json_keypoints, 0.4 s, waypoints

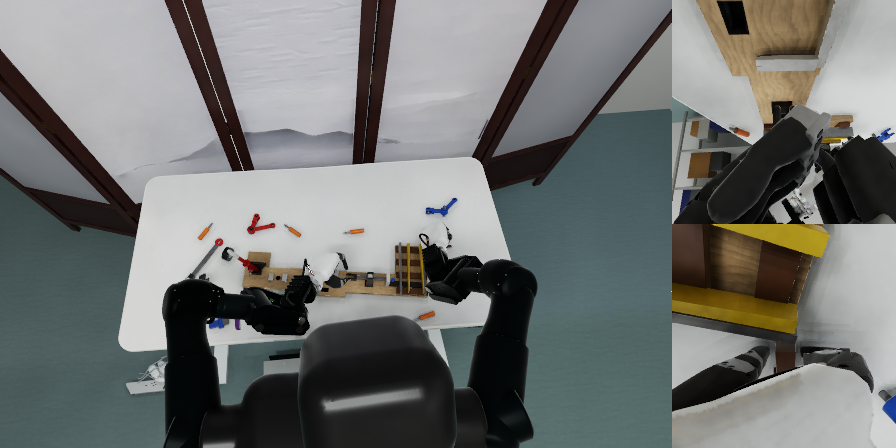R 492 -327 5, 3 -26 -97, 99 12 0, 26, tips -18 140 185, -14 181 189, -25 143 149, -46 148 144, -68 151 138. L 394 -43 78, -6 -76 -64, 99 -10 3, 25, tips 44 119 189, 45 184 194, 49 130 149, 69 135 140, 89 138 130. Camera -7 12 1143, 47 -3 -88, -7 -100 0
{"right": {"points": [488.4, -296.4, 120.9, 469.2, -329.8, 5.0, 514.5, -324.5, 5.0], "thumb": [-17.9, 140.0, 185.4], "index": [-13.5, 180.7, 188.7], "middle": [-25.0, 142.7, 149.3], "ring": [-46.4, 147.6, 143.6], "little": [-67.7, 150.8, 138.2]}, "left": {"points": [400.7, 49.0, 155.6, 416.3, -44.8, 79.1, 371.4, -40.2, 77.6], "thumb": [44.4, 119.1, 189.2], "index": [44.8, 183.8, 194.2], "middle": [49.4, 130.4, 148.5], "ring": [69.4, 134.5, 140.3], "little": [89.4, 138.0, 129.5]}}

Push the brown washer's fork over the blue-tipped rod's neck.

{"right": {"points": [489.7, -294.7, 122.5, 469.7, -328.0, 6.4, 517.8, -321.8, 6.4], "thumb": [-17.9, 140.9, 184.9], "index": [-13.6, 179.8, 188.7]}, "left": {"points": [400.5, 49.1, 155.1, 419.0, -45.0, 78.7, 368.6, -39.9, 77.0], "thumb": [44.4, 119.9, 189.1], "index": [44.9, 182.9, 194.3]}}
